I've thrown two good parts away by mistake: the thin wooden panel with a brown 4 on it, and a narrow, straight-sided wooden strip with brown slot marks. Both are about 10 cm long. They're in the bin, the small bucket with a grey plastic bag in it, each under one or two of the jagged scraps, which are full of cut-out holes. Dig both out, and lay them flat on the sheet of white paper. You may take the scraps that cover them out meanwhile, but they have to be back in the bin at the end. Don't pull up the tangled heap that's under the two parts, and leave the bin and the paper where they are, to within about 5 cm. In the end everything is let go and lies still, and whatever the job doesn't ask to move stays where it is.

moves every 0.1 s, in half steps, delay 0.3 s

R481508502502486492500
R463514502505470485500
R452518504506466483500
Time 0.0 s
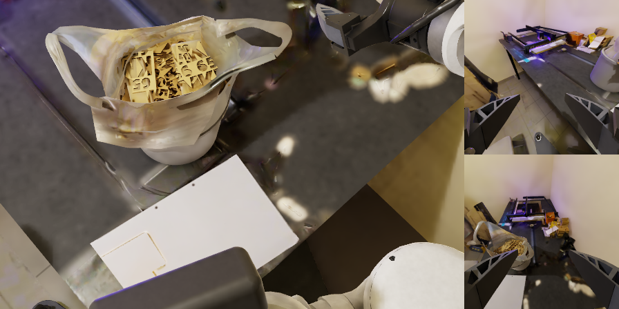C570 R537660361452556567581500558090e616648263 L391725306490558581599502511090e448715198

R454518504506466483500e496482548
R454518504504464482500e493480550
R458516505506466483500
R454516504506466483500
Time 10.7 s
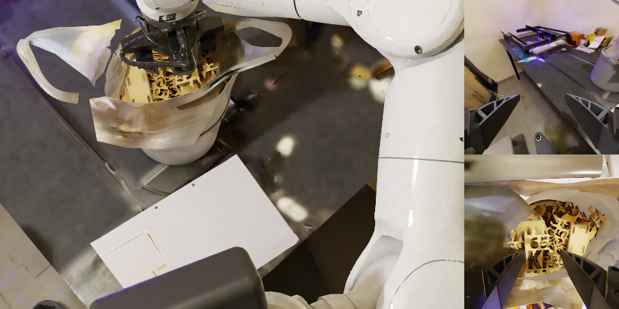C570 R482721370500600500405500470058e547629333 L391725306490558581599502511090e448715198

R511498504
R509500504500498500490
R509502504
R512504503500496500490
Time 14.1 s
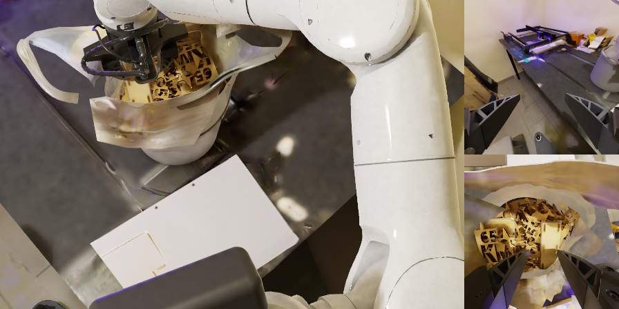C570 R467722367500600500404501472050e534631332 L391725306490558581599502511090e448715198

R493504496
R497502497
R497500495
R497500497
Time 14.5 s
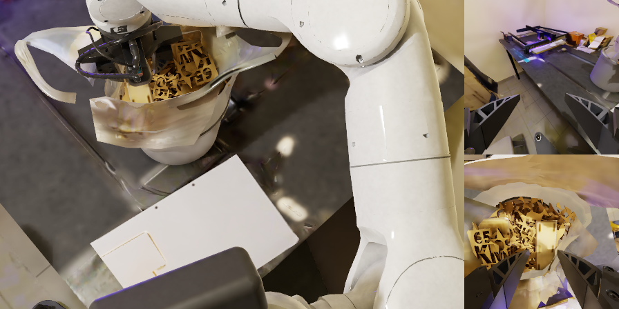C570 R465722366501600501404501472050e533631332 L391725306490558581599502511090e448715198

hold
hold
hold
hold
R500504498
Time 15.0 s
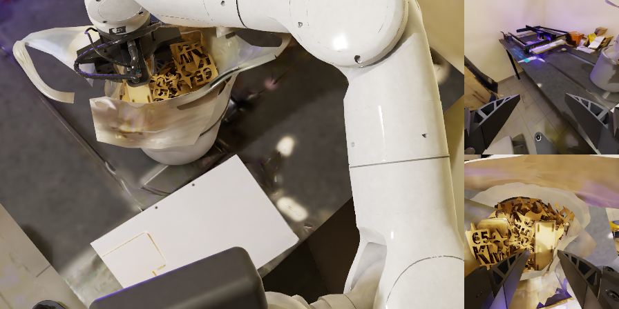C570 R465723366500600500404500472050e532631332 L391725306490558581599502511090e448715198

R500508500
R500510500
R502510500
R502508502
R502508502
R502504502
hold
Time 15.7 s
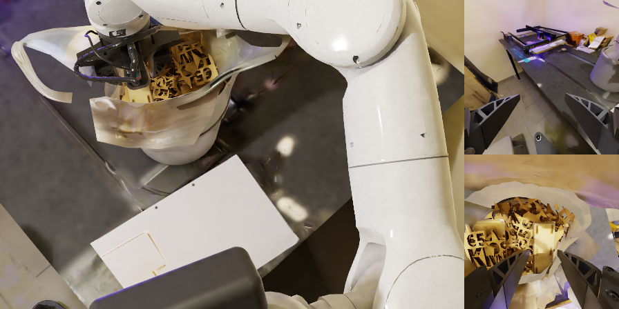C570 R465724365500600500404500472050e532632333 L391725306490558581599502511090e448715198

hold
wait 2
R502500502500502500473
R500500500500502500473
R500500500500500500486
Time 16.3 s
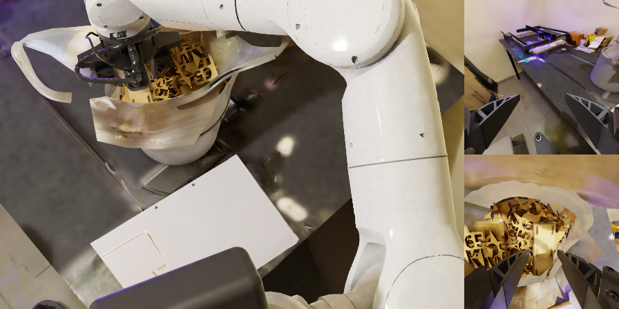C570 R465725365500600500404500472050e532632333 L391725306490558581599502511090e448715198

R500500498500500500488
R500502498500500500488
R500500500500500500488
hold
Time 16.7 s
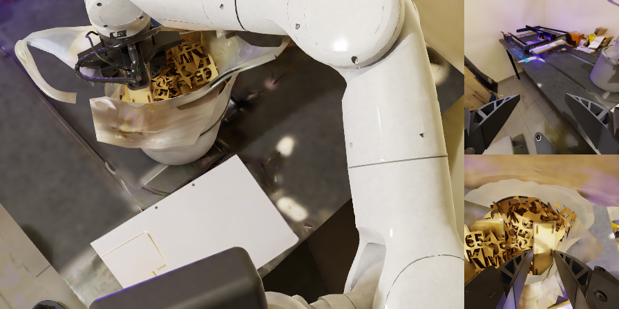C570 R465725366500600500404500473035e532632333 L391725306490558581599502511090e448715198

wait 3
R500482500
R502462500
R508436500
R516420499
R523404497
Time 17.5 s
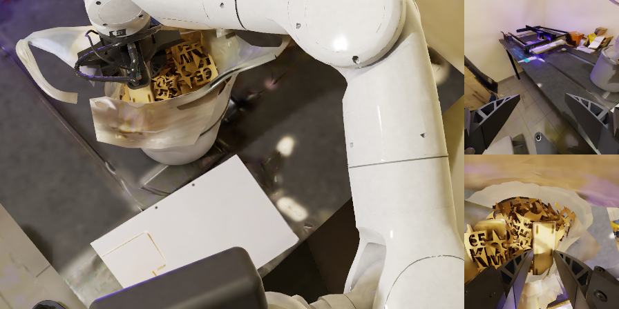C570 R465721366501600500404501473035e533630332 L391725306490558581599502511090e448715198

R530396494
R530408464
R531426433
R523462421e540442466
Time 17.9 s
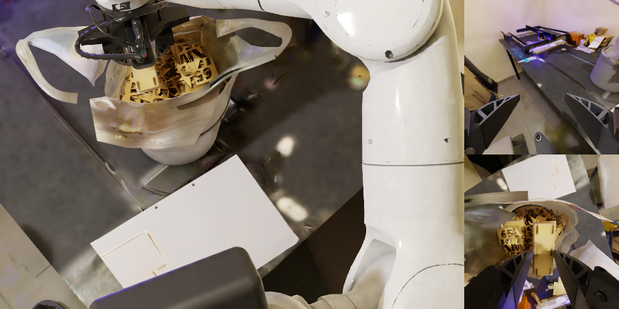C570 R470703365501600500404501473035e539621329 L391725306490558581599502511090e448715198

R515486428e525452469
R517500428
R510500451
R509504451
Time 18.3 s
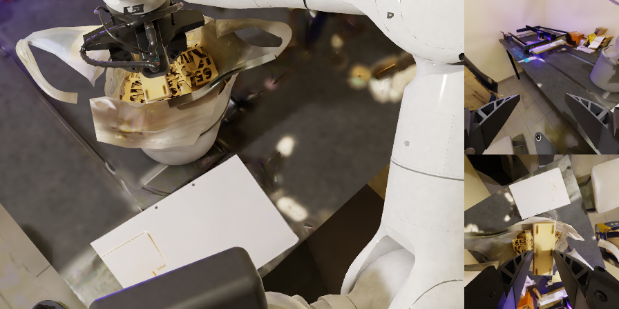C570 R475694351500600501404500473035e548611324 L391725306490558581599502511090e448715198

R509506439
R510508426e514476481
R506504452e508480483
R508522461500496500490
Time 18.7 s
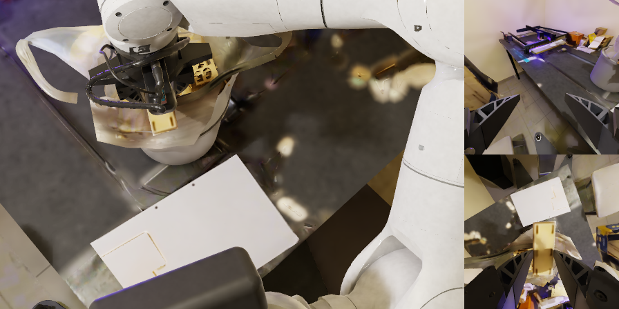C570 R477695339501600501404501473035e551607321 L391725306490558581599502511090e448715198

R508540453500494500490
R512548443498492498490
R508530463
R503540476500494500490
